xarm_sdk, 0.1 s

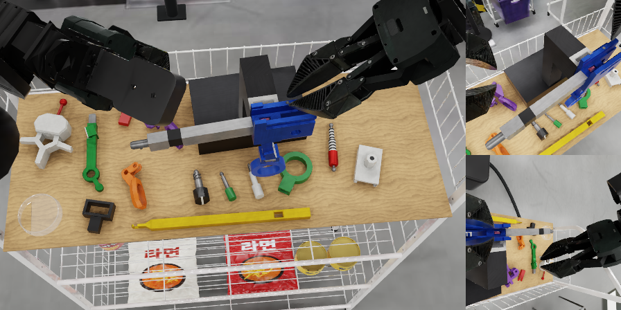R 555 -62 249, -8 77 -63, 100 7 -4, 11. L 613 104 203, 35 -36 -86, -75 45 -49, 20. Camera 239 38 774, 43 -3 -90, -8 -100 0
right.set_servo_cartesian([555.4, -62.1, 248.6, -176.2, -50.6, 91.2])
right.set_gripper_position(103)
left.set_servo_cartesian([612.6, 104.4, 203.4, -150.4, -6.6, -124.9])
left.set_gripper_position(183)

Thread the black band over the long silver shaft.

right.set_servo_cartesian([555.4, -63.0, 251.8, -176.2, -50.9, 91.3])
right.set_gripper_position(96)
left.set_servo_cartesian([593.4, 129.5, 210.4, -148.8, -9.9, -119.9])
left.set_gripper_position(191)
